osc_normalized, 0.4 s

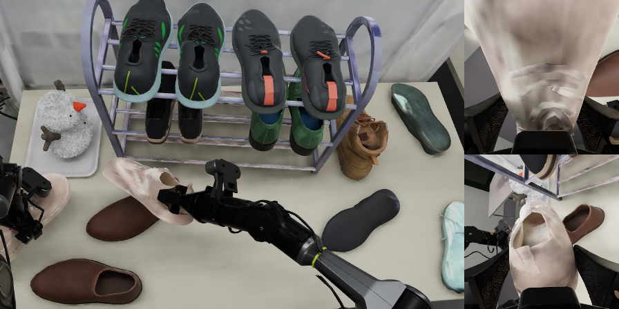R 274 35 259, 41 71 -58, 6 -65 -76, 86. L 266 424 118, -16 25 -95, -60 -79 -11, 84. Camera -3 6 1046, 43 -10 -90, -5 -99 9

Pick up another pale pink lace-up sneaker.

[0.106, -0.184, -0.196, -0.061, -0.042, -0.187, 0.09, 0.001, -0.223, 0.033, -0.051, -0.139, 0.194, 0.14]
